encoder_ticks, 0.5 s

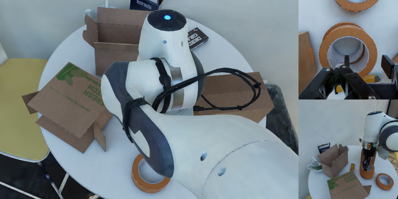R joints -11 -1 19 -123 0 122 7, 525 77 118, -2 -2 -100, -2 100 -2, 55. Camera 152 183 824, 50 -14 -85, -7 -99 12
1928,2035,2266,649,2044,3433,2122,55

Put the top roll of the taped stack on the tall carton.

1937,2040,2275,637,2056,3465,2142,56
